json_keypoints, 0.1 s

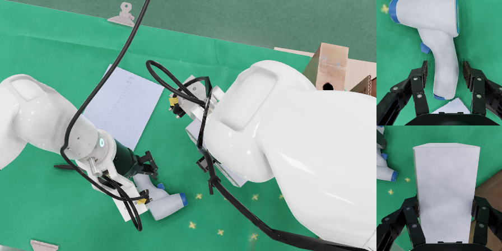R 472 -93 210, 21 2 -98, 80 -58 16, 64. L 404 63 24, -1 -24 -97, -60 78 -19, 52. Camera 283 -66 895, 29 6 -95, 21 -98 0
{"right": {"points": [447.3, -95.0, 327.6, 438.9, -68.2, 203.6, 505.7, -117.3, 217.0]}, "left": {"points": [404.6, 92.3, 140.8, 381.8, 91.2, 17.6, 425.2, 35.3, 31.1]}}

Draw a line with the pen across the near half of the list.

{"right": {"points": [447.3, -94.9, 327.7, 455.7, -80.5, 207.0, 488.9, -105.0, 213.6]}, "left": {"points": [405.5, 105.2, 169.1, 380.0, 104.3, 45.8, 427.8, 46.3, 60.0]}}
